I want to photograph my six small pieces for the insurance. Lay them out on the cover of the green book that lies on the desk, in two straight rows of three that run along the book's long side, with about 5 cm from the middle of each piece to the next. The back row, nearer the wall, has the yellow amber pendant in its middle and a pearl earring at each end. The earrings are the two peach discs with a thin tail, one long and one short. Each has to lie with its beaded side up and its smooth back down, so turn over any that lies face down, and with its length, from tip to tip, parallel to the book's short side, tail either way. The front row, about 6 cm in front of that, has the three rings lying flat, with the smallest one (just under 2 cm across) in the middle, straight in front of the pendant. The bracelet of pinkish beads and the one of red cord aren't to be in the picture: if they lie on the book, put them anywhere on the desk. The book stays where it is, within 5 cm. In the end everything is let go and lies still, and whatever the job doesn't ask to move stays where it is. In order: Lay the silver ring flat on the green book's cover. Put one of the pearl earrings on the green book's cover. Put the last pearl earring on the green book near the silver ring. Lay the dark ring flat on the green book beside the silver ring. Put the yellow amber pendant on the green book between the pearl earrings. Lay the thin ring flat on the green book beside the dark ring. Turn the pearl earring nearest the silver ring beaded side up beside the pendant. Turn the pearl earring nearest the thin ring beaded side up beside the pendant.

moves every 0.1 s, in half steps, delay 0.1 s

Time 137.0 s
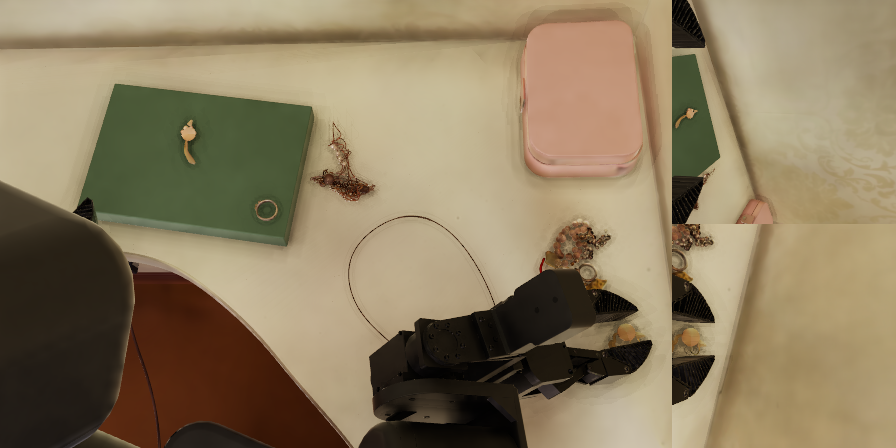C568 R554713306582553522526500403029e507660208 L426670336550530581585499448105e356613217

R498508501
R500500500
hold
hold
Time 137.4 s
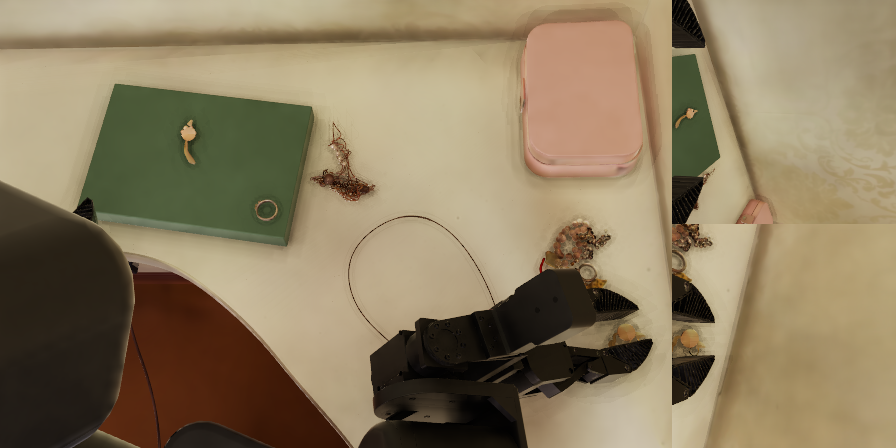C568 R554713306582552523526500404029e507660208 L426670336550530581585499448105e356613217

hold
R500502500500500500480
R500502500502500499480
R500502500502500499484
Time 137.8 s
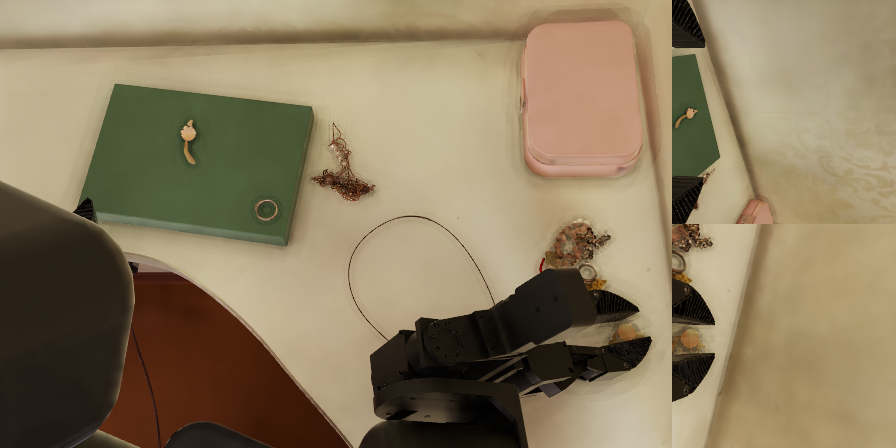C568 R554713306582552523526500404020e508660208 L426670336550530581585499448105e356613217

R500502500500500500493
R500500500500500500493
R500500500500500500493
R500482500
R500464500
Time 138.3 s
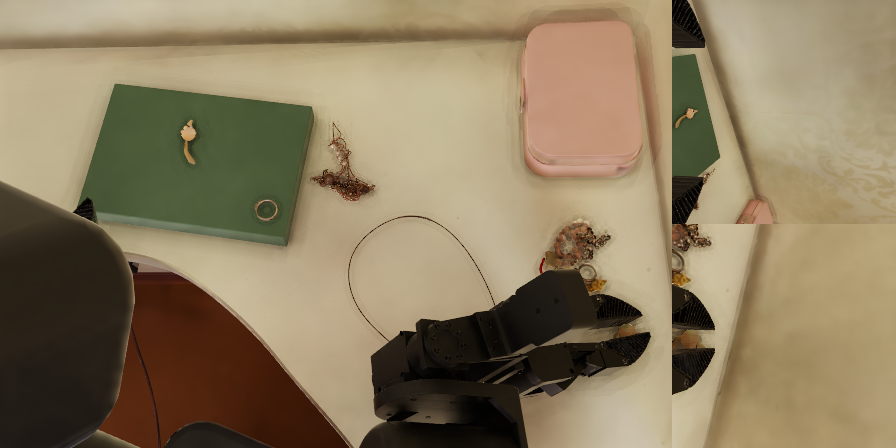C568 R554712306582552523526500404016e508660208 L426670336550530581585499448105e356613217

R501472502
R501490502
hold
hold
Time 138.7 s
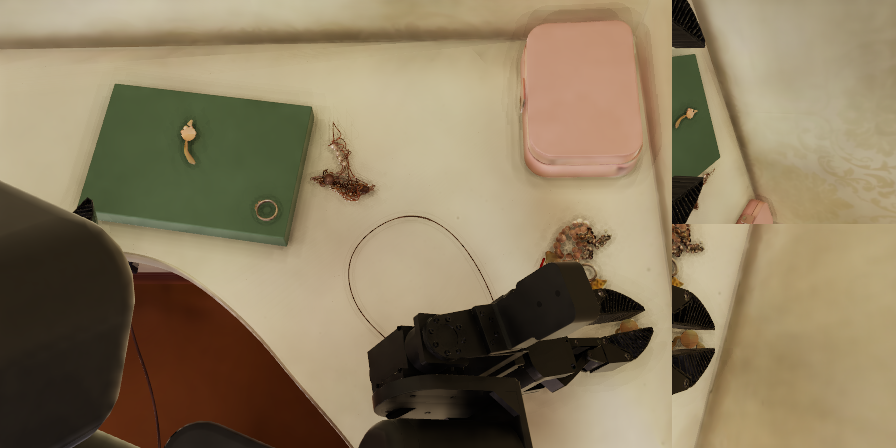C568 R554709306582552523526501404016e508659207 L426670336550530581585499448105e356613217

hold
R486492509500494500490
R473486517500488500490
R454486529500478500490
R442486536500472500490
R457490525500480500490
